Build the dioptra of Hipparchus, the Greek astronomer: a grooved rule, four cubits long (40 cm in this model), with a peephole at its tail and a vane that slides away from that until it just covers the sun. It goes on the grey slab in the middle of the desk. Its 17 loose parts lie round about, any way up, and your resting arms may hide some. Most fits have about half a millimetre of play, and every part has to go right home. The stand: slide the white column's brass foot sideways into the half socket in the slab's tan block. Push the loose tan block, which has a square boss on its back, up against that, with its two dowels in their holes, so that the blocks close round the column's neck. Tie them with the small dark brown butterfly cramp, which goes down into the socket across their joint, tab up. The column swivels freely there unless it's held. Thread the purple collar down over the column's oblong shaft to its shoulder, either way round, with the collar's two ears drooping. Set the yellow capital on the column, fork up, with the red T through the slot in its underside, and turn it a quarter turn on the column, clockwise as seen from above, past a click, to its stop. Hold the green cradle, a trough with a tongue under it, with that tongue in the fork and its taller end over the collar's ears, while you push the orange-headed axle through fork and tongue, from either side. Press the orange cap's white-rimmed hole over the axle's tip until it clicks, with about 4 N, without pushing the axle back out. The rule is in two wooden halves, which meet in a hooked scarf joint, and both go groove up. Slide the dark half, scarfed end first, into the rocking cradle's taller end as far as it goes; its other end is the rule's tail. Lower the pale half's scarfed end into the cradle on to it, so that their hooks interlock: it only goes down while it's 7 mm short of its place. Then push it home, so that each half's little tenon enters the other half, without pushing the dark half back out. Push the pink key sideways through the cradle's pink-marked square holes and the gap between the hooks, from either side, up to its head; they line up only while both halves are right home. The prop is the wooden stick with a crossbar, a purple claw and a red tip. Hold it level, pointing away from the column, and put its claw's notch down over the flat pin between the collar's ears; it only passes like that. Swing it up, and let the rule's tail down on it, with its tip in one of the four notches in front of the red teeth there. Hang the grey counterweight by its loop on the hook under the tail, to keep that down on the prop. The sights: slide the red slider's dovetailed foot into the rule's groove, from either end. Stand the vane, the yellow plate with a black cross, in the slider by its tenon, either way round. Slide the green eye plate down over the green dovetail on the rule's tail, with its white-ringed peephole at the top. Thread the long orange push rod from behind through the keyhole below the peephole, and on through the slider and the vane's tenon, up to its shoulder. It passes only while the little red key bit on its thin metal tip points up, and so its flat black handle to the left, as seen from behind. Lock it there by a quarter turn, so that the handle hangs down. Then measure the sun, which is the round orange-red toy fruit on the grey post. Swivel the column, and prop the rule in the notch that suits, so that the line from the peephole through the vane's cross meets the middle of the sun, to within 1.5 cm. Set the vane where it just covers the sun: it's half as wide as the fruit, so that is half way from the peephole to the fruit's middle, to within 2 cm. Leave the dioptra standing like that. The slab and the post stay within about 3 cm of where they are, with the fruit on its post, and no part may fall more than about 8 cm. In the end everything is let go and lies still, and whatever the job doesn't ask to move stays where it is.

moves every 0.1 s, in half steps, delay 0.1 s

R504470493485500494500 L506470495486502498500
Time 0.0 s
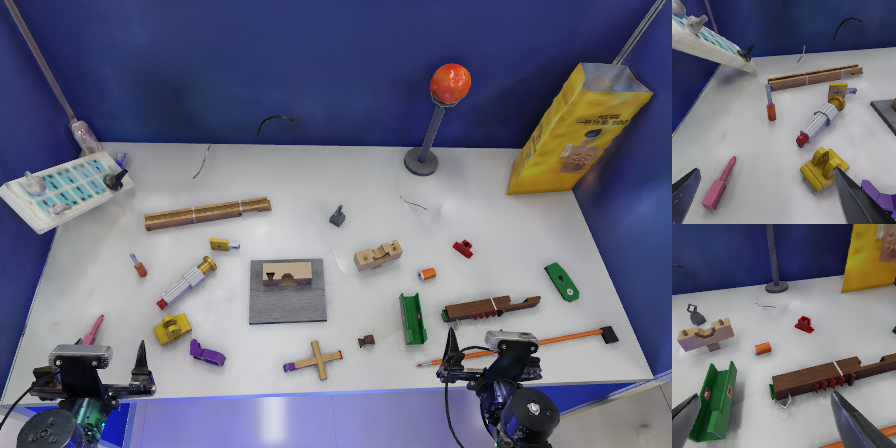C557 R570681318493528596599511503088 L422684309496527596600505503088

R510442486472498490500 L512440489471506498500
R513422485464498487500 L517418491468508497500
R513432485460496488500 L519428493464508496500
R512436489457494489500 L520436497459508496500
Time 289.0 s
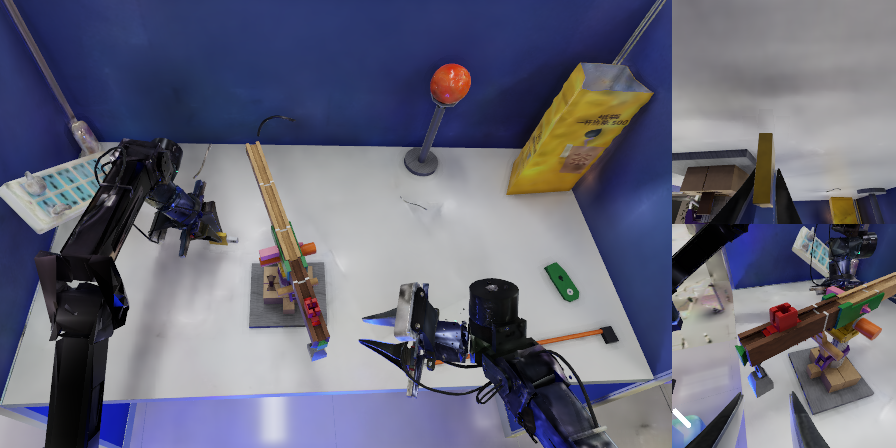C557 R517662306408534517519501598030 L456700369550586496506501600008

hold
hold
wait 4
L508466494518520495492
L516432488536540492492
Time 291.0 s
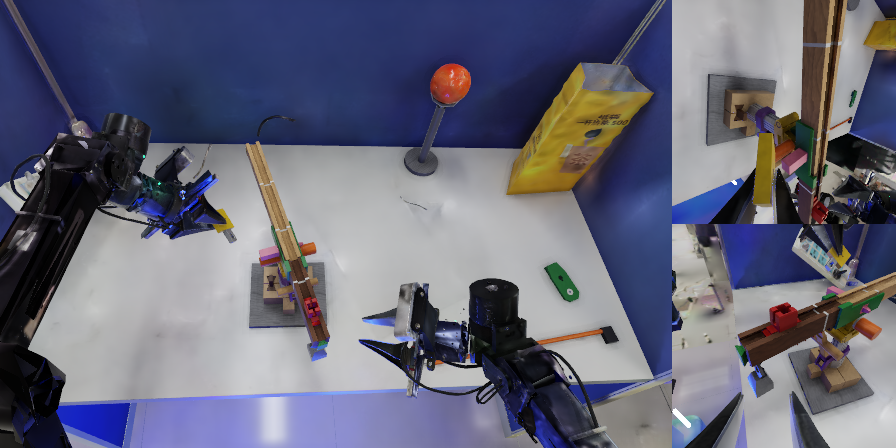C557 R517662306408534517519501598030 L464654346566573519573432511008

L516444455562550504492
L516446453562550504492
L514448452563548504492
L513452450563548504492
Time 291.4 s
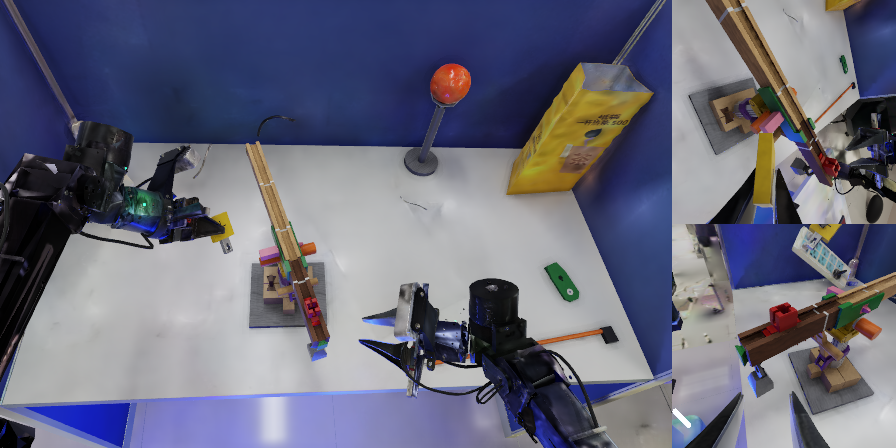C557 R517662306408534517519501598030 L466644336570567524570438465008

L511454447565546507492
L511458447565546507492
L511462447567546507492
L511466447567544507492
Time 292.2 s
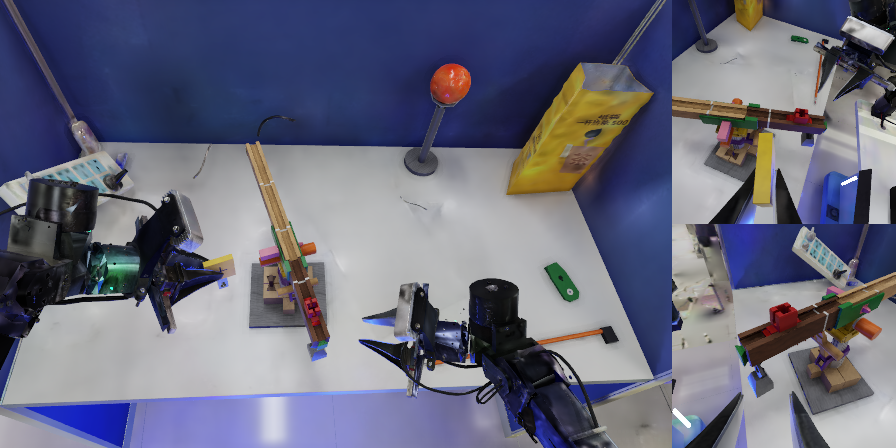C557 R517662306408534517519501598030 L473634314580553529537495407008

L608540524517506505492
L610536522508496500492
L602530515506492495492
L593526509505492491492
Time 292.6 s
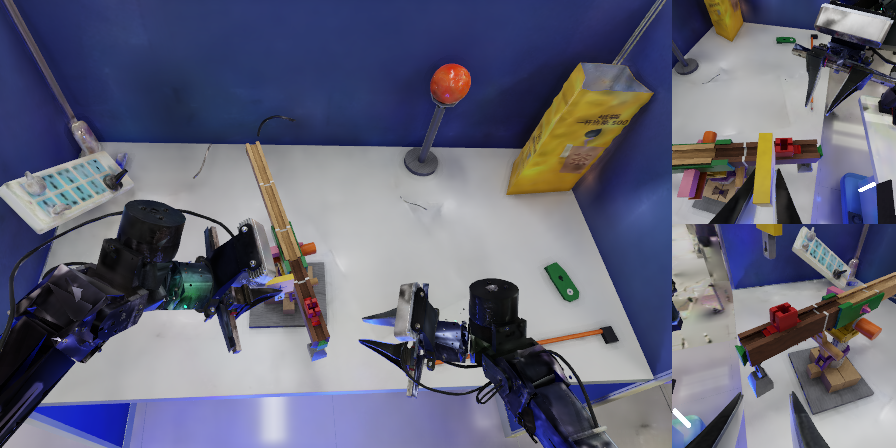C557 R517662306408534517519501598030 L493642314580553527531501405008

L557528511504492493492
L527530516506494495492
L508518517505494497492
L506504514505496497492
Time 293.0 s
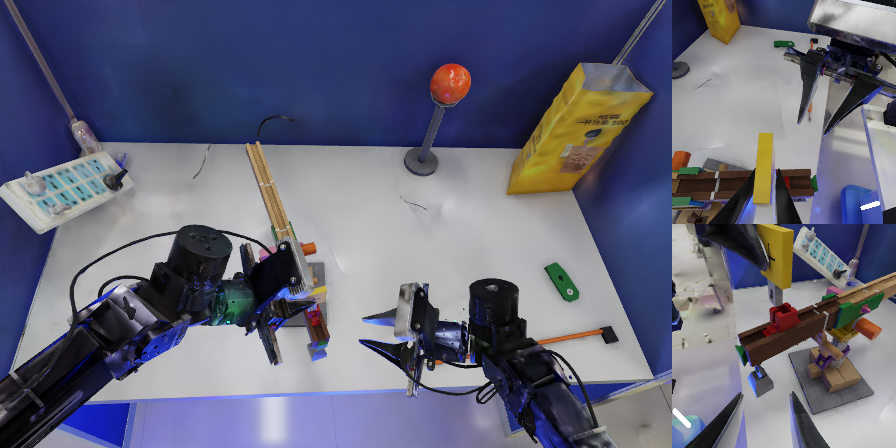C557 R517662306408534517519501598030 L500649314581551529534501406008

L504494514
L505494512
L505496510
L503496511
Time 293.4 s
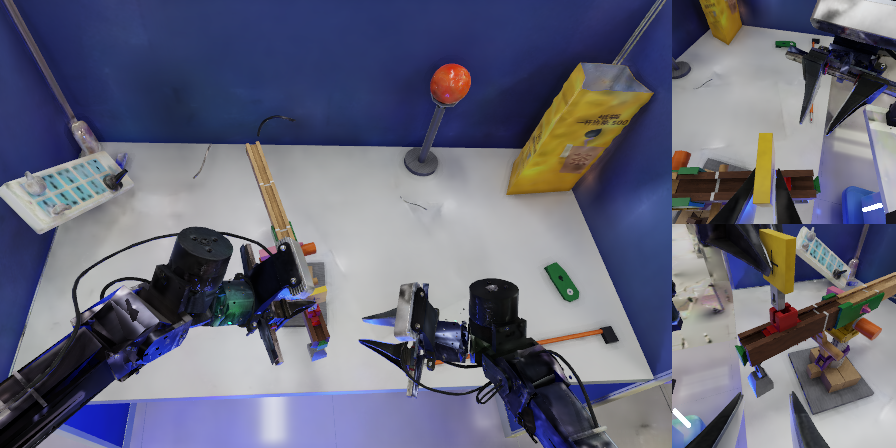C557 R517662306408534517519501598030 L500648314581551530534501406008

L503498509
L503500505
hold
hold
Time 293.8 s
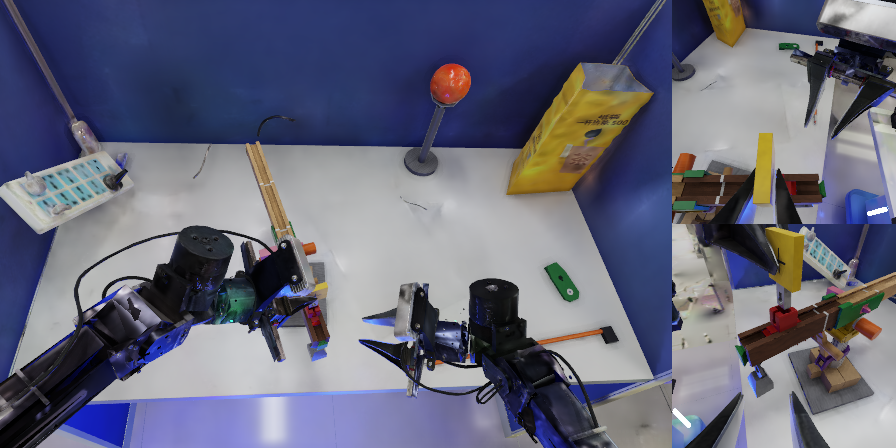C557 R517662306408534517519501598030 L500648315581550531535502406008

hold
hold
L498500499501502502492
hold
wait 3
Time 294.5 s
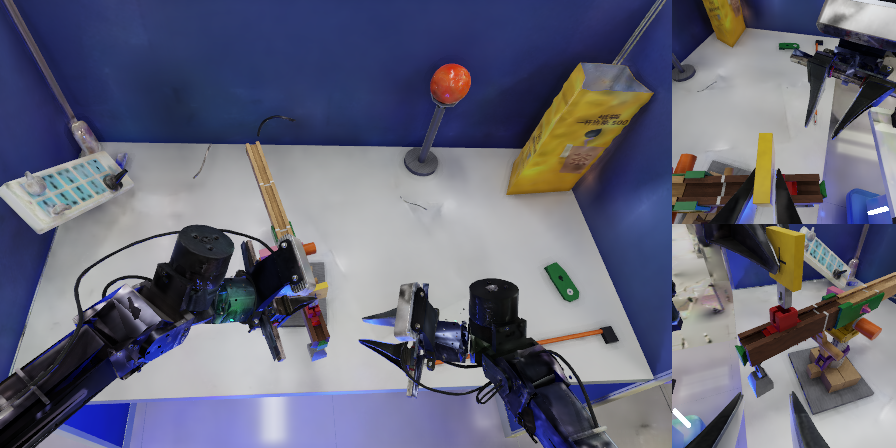C557 R517662306408534517519501598030 L500648315581550531535503406008

hold
hold
hold
hold
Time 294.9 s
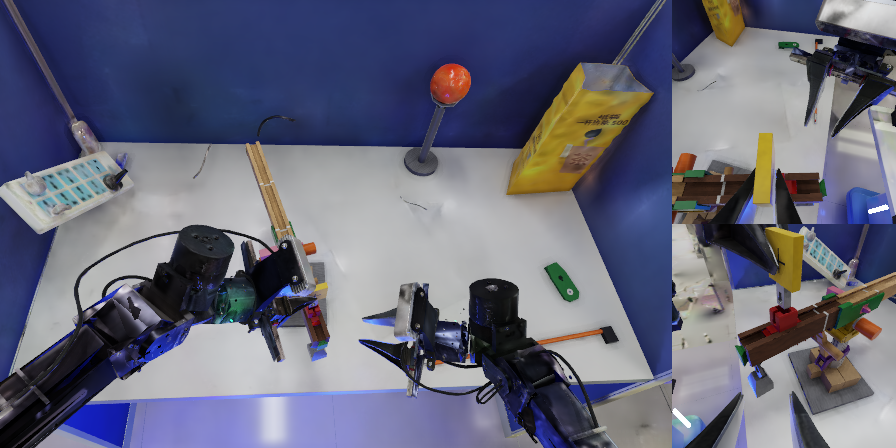C557 R517662306408534517519501598030 L500648315580551531534503406008

hold
L501506498
L500512500
L500516500
L500510500
L500504500
hold
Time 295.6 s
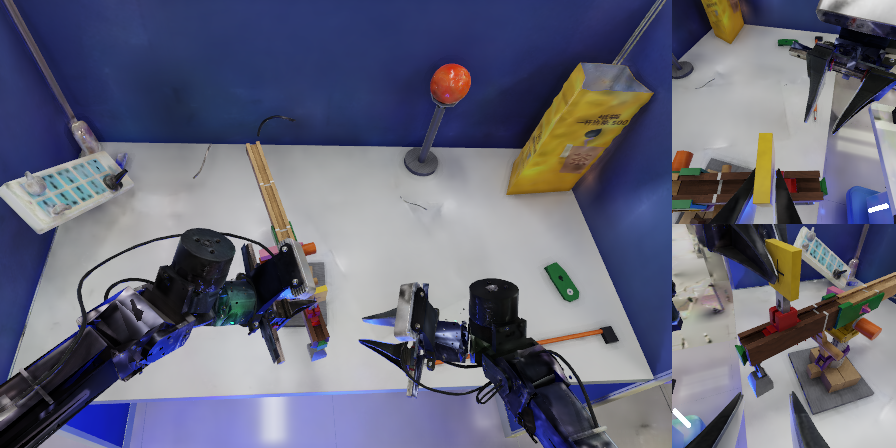C557 R517662306408534517519501598030 L500650315580551531534503406008

hold
hold
hold
hold
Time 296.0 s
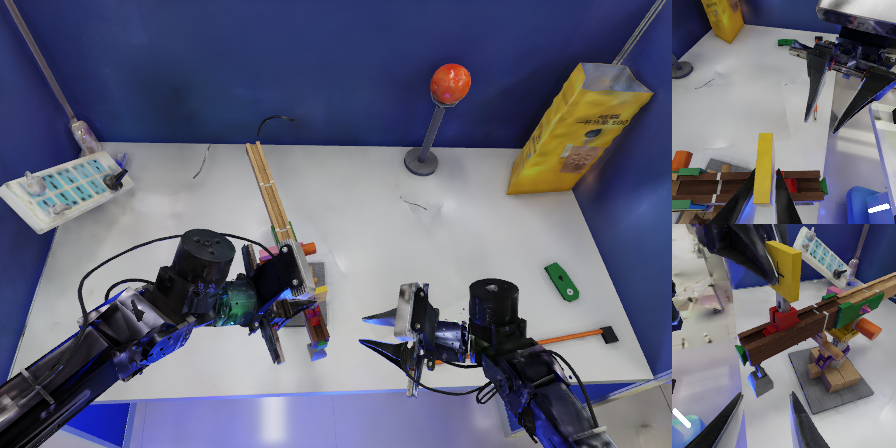C557 R517662306408534517519501598030 L500650315580551531534503406008

hold
L500506500
L500512500501500498492
L499516502
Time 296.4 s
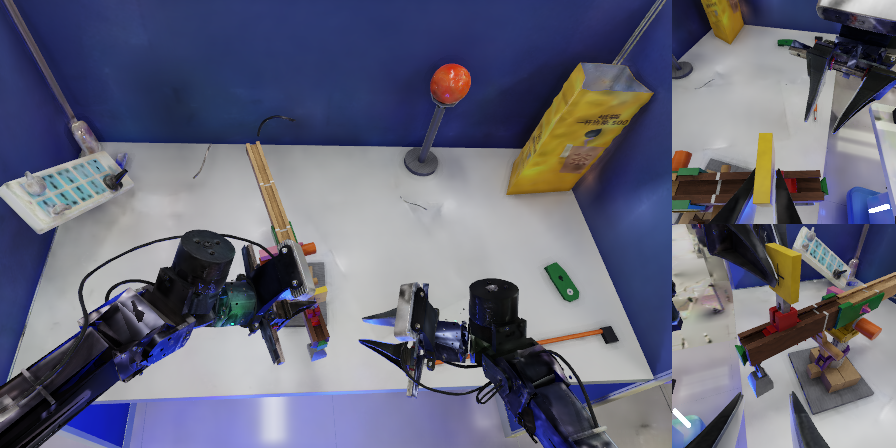C557 R517662306408534517519501598030 L500652315581551531534503406008

L499512502501500496492
L500506500
L500508500
L500510500499500502492
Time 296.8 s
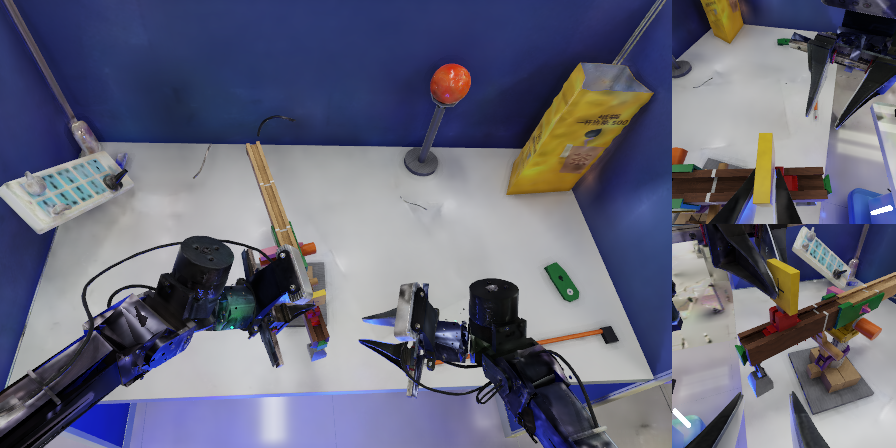C557 R517662306408534517519501598030 L500654315582549531534503406008

L498510501
L498508501
L498508501
L498508501
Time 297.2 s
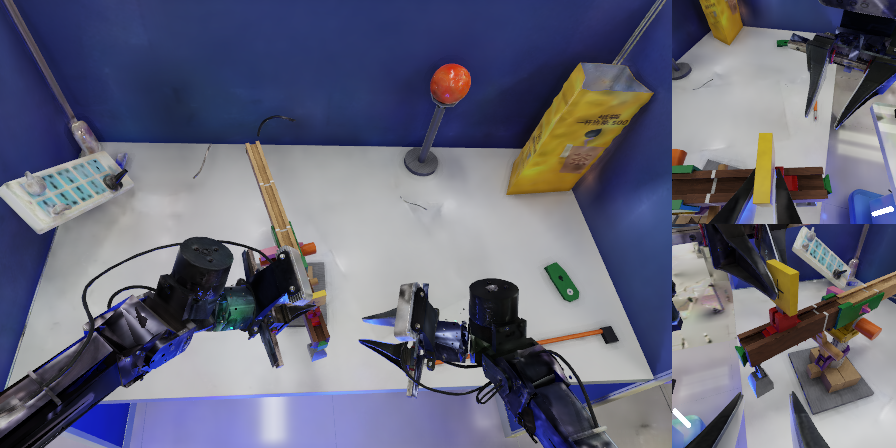C557 R517662306408534517519501598030 L500654315582549531533503406008

L498508501
L498510501
L498508501
L498506501
L498506501
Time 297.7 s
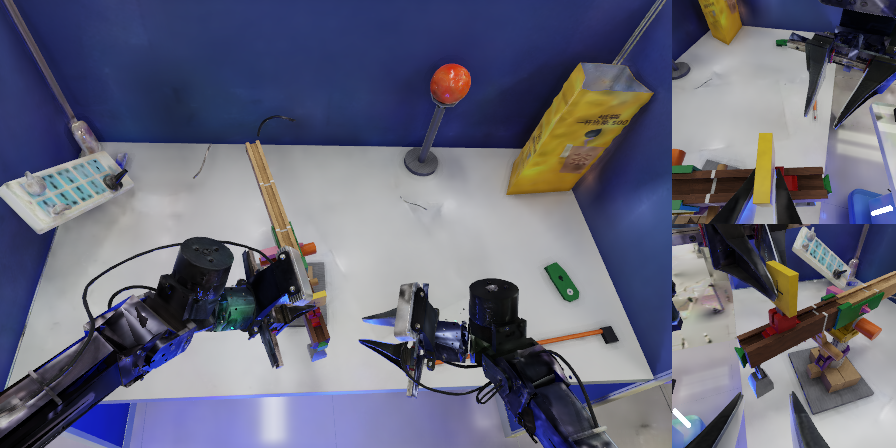C557 R517662306408534517519501598030 L500654315582549530533503406008

L498506501
L498506501
L498506501
L498506501
L498504501
L498504501
L498504501
L498504501
L498504501
L498504501
L498504501
R519500543497514491505 L500502500
R537500586494526484505 L500498500501500498492
R556504606492534477507 L500498500501502498514
R563510604491534474505 L500498500501502498512
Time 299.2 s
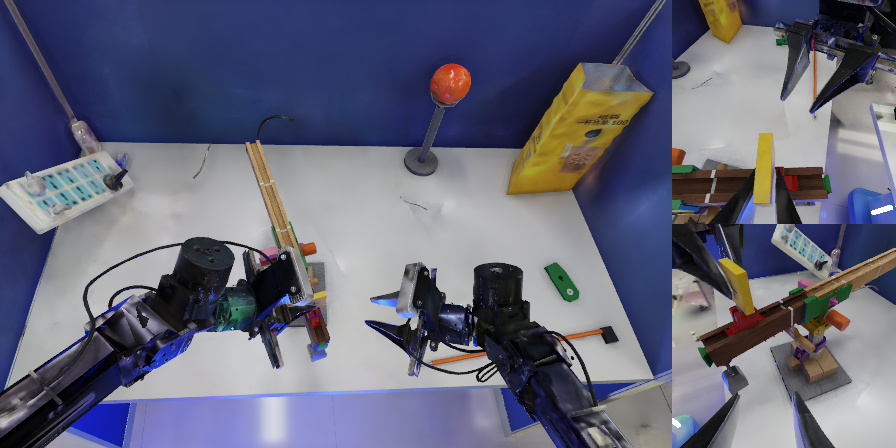C557 R523661319413542527531502595036 L500654315581550530533503406010

R569516598489532474507 L502496499501502498509
R575518593488530476505 L512476493505506491500
R583522585488530476507 L500470487505508491500
R587524580486528475505 L486464483505508491500
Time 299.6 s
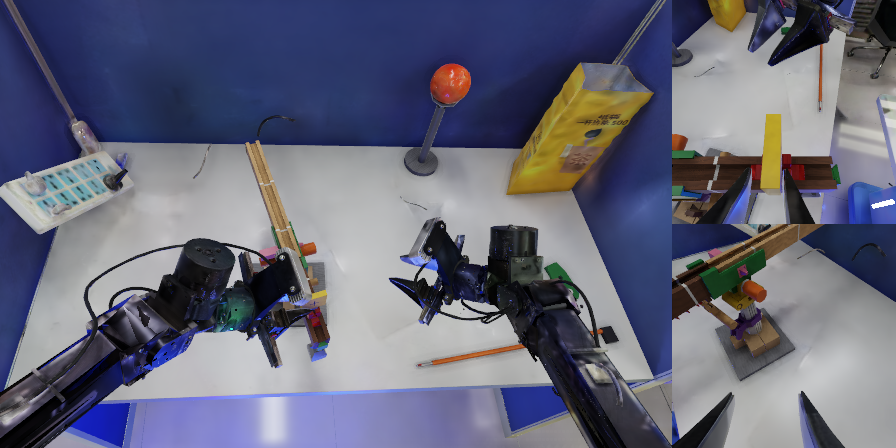C557 R536664338428556540550503587045 L498657316579553532536503407019

R593526573485528475507 L473464478502508492500
R597528568484526477505 L468466474502508492500
R599530559484526477507 L462468472502508492500
R604534552484524477505 L459466471502508492500
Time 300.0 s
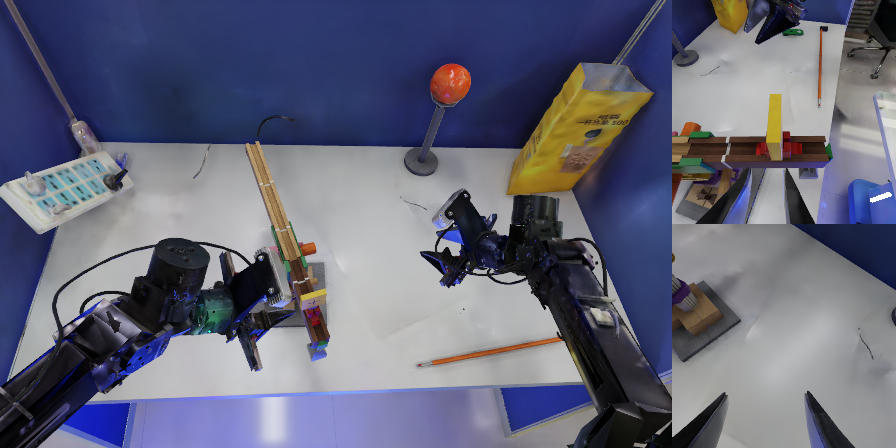C557 R554670353444570545565502576053 L490653313579552533536504407019

R606534544482522478507 L478472477502508492500
R610536537480522477505 L499480483502508492500
R611538527479522479507 L510486488500508494500
R613540521479520479505 L511482491502508492500
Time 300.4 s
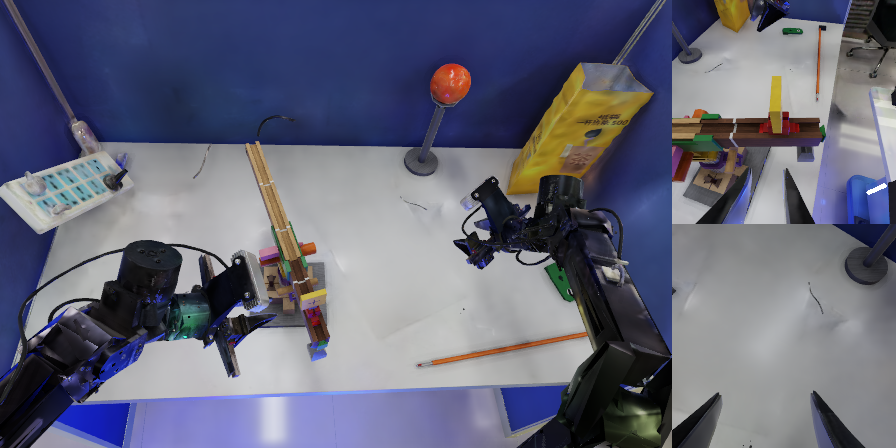C557 R574676362461581544575501566061 L486652311579553532536503407019

R613540513477518481500 L511480493502508492500
R613540506477518481500 L512478493503508490500
R614542496476518482500 L509482497504506493500
R614542490475516484500 L504488499
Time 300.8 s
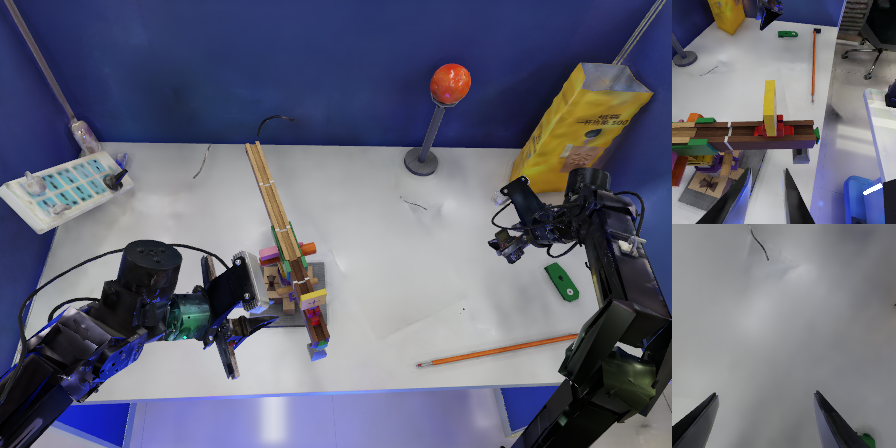C557 R596684365475590536583500556064 L487651310581550530534503406019

R613544479473516484500 L502492499
R610544474473514486500 L501496498
R606544465473514486500 L500498500
R606544458472514488500
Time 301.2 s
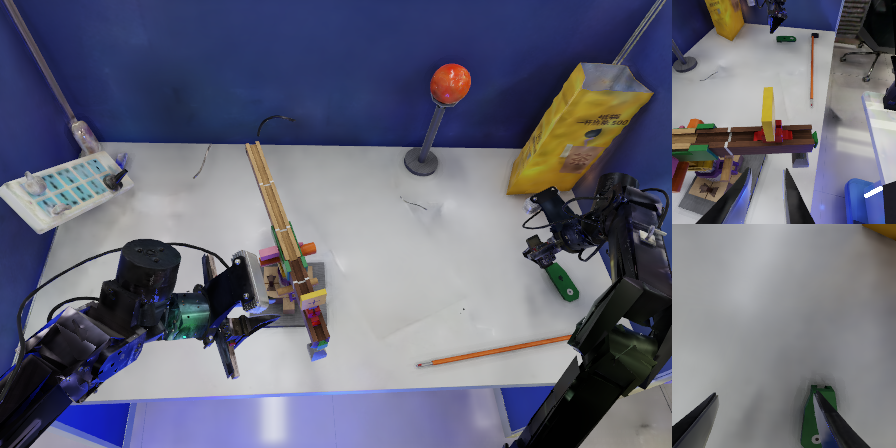C557 R617693362486596524588501547064 L487650310582549530533503406019

R604544452470512489500
R602544445469512491500
R561526457479506494500
R519508477490502497500
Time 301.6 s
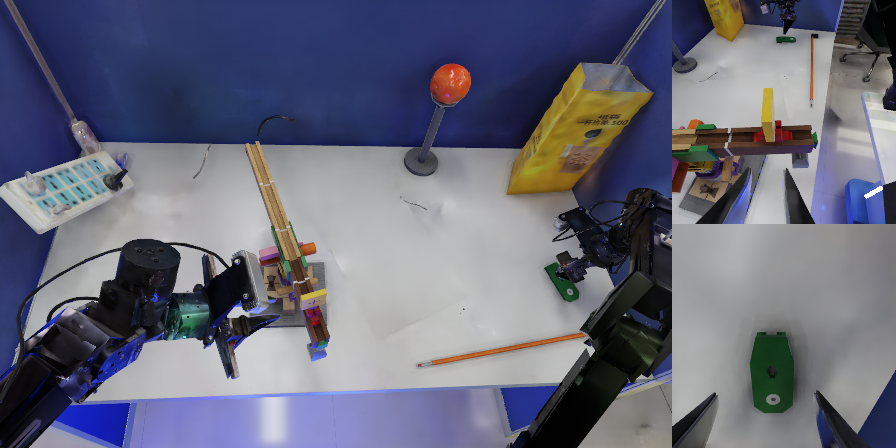C557 R636702354493599510592502539064 L487650310582549530533503406019

R497494495
R496494499
R497492497
R499492496
